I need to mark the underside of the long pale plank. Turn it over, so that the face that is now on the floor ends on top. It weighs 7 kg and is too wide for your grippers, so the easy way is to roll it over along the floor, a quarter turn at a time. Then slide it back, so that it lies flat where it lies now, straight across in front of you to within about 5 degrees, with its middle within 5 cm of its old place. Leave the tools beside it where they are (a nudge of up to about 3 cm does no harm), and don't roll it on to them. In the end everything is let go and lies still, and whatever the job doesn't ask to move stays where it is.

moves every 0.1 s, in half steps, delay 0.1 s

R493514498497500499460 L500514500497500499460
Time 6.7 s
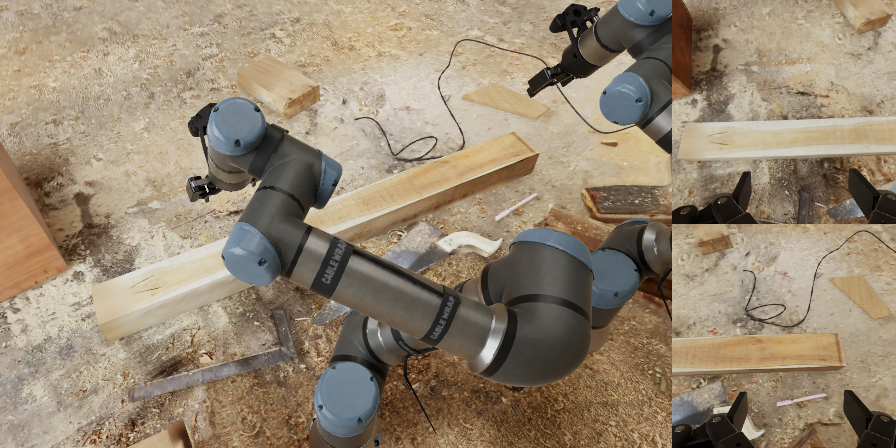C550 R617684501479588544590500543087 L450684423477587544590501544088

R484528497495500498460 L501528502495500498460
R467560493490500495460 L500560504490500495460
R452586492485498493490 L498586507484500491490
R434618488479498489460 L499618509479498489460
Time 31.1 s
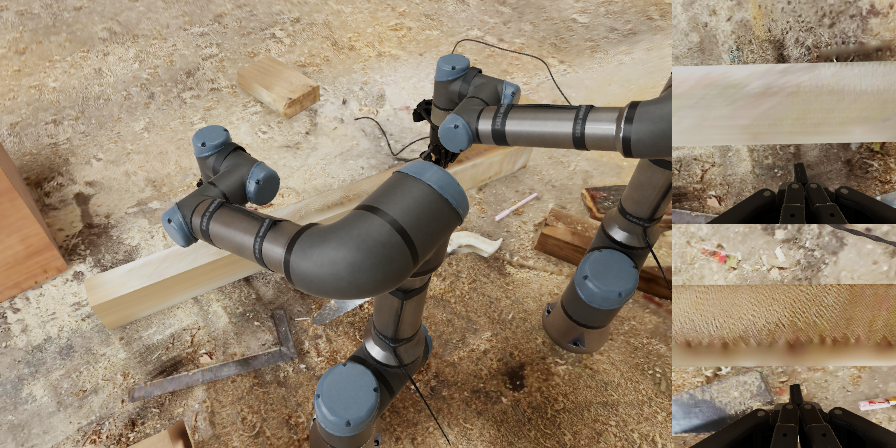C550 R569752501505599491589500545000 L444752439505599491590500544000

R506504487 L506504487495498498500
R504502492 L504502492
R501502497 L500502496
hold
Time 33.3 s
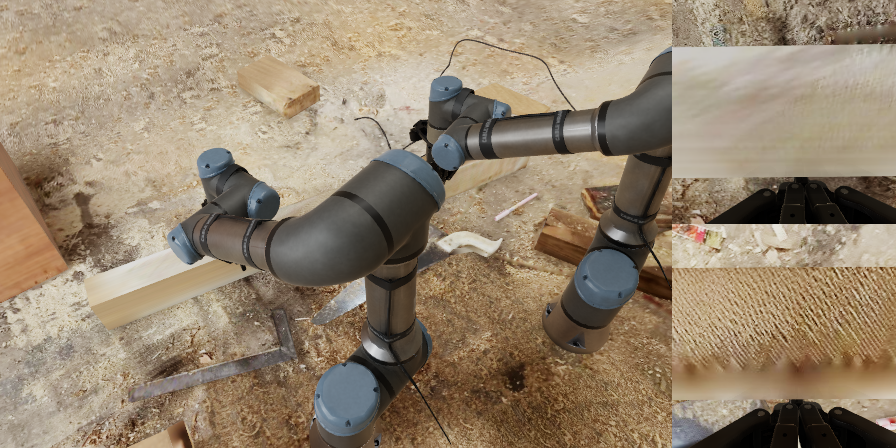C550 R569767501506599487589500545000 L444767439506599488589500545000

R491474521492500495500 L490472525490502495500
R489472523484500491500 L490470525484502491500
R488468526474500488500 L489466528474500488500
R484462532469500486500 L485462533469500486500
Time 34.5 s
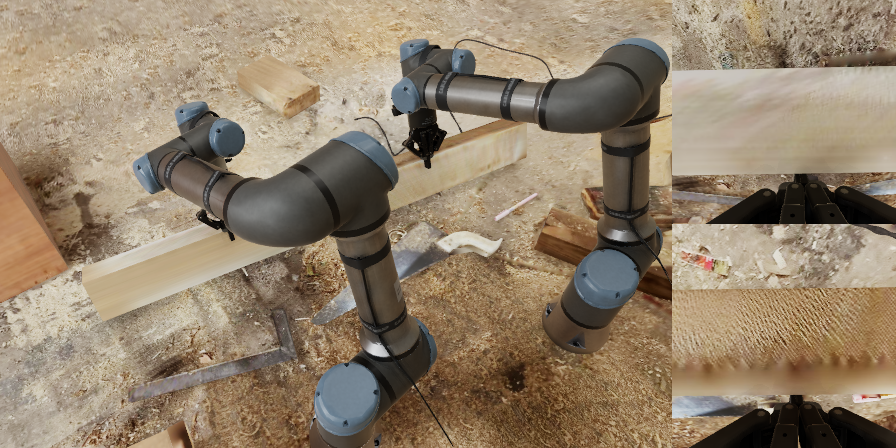C550 R562755516519591462590500544000 L436755453519591462590500544000

R460476583 L461474585
R460474583 L461472585
R463468584 L457466586
R466462587 L453462586
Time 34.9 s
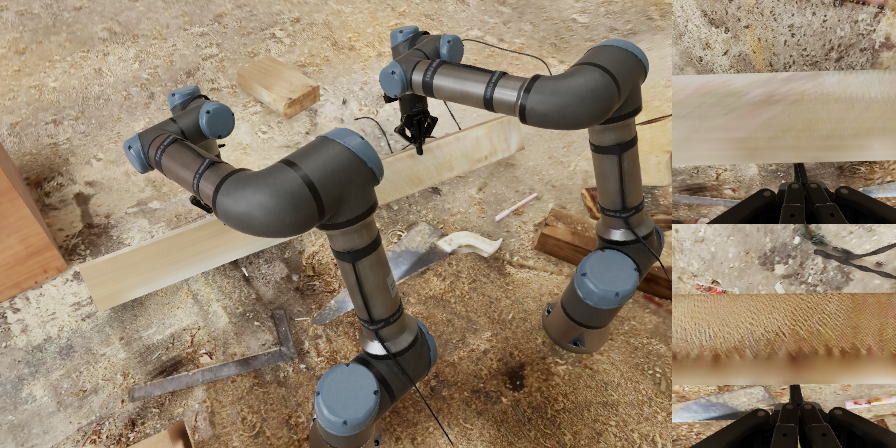C550 R557752526519591462589500545000 L431752463519591462590500544000

R484484608503500503500 L426482583503500503500
R502506627506500504500 L399506580506500504500
R518530647508500505500 L375528578508500505500
R529544660510500505500 L356544577511500507500
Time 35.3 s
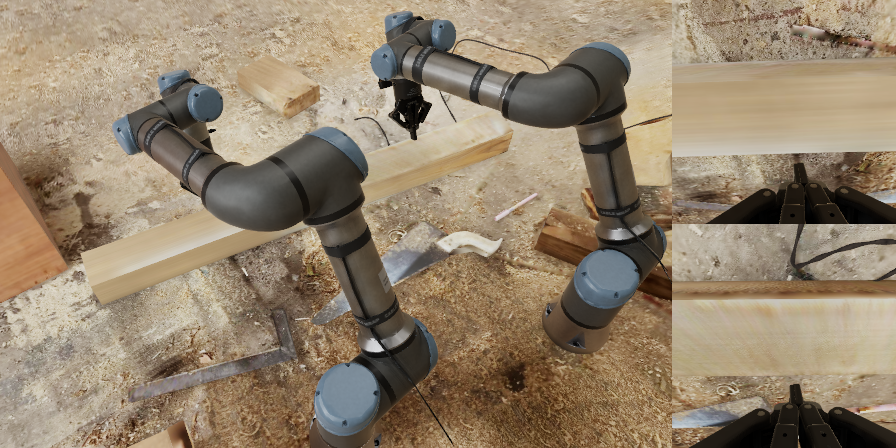C550 R555750537518591463589500545000 L423750472518591463590500544000

R532554661511500507500 L352552574513500506500
R532558657513500506500 L356558572513500506500
R522558628513500506500 L384558562513500506500
R511556600513500506500 L414556555513500506500
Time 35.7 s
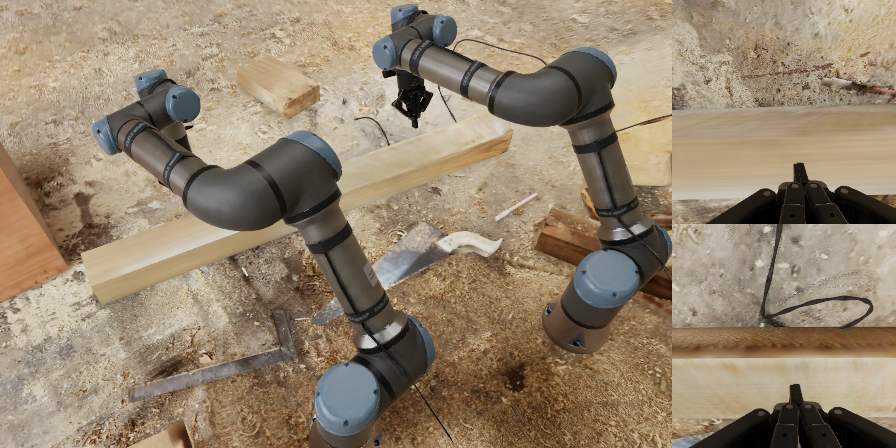C550 R558756559516594468589500545000 L404757482516593468590500544000

R505542564510500505500 L446542539510500505500
R501530538505500502500 L469528526508500504500
R499518520 L484516514
R499510509 L492508507
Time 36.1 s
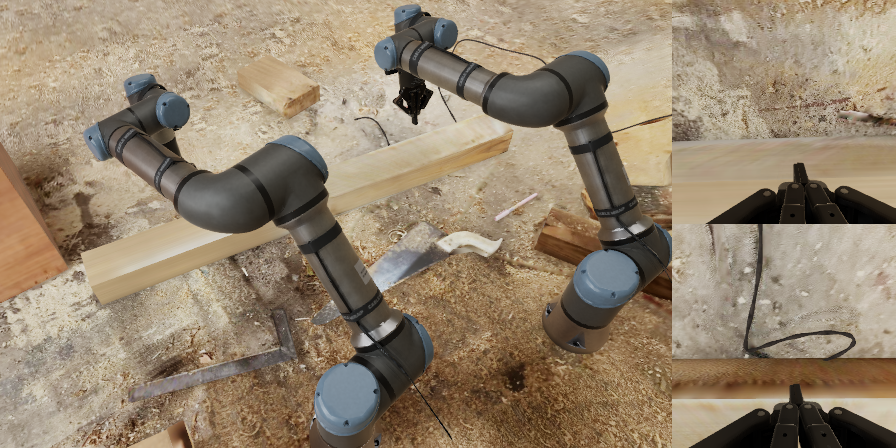C550 R559761566514595472589500545000 L398761486514595472590500544000

R500504504 L495504504
hold
hold
hold
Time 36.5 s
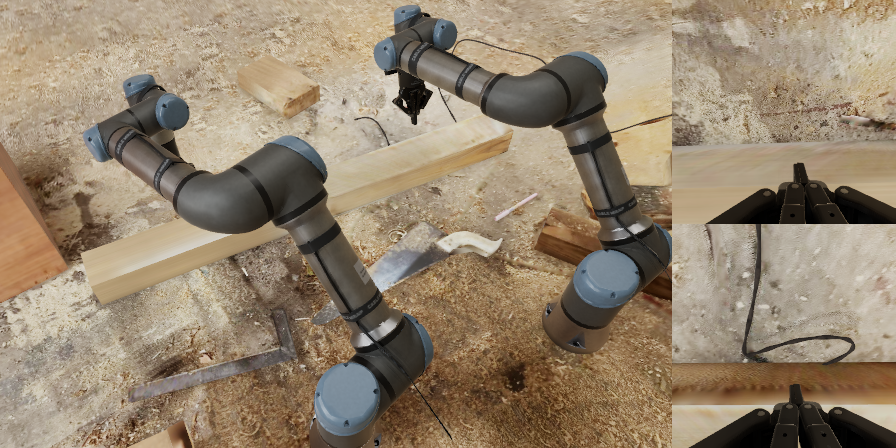C550 R559762567514595472589500545000 L398762487514595473590500544000

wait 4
R501518497505500502500 L503516497503500501500
R500536496508500504500 L504534494506500504500
R502566493515500507500 L507566489513500506500
R502590489521500509500 L507586485519498510500
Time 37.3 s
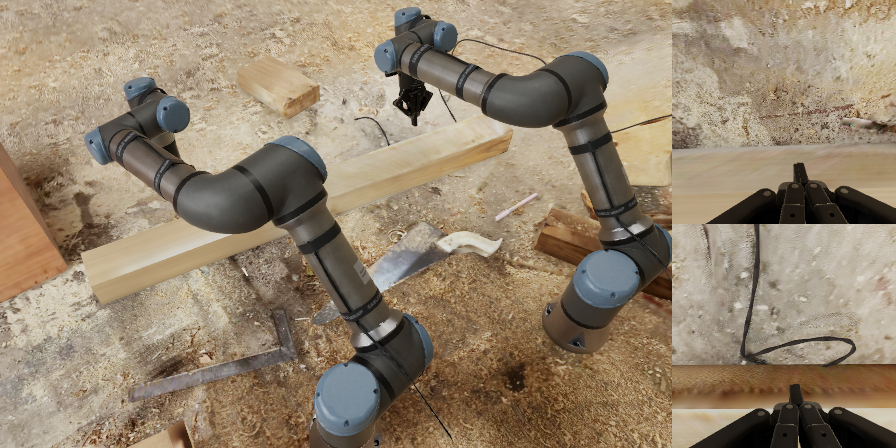C550 R559765567513596474589500545000 L398765487513596474590500544000

R503592484518500508500 L509588479516498509500
R505586479514500508500 L511584477514498508500
R509564478508500505500 L513562476508500505500
R509544478 L513542476
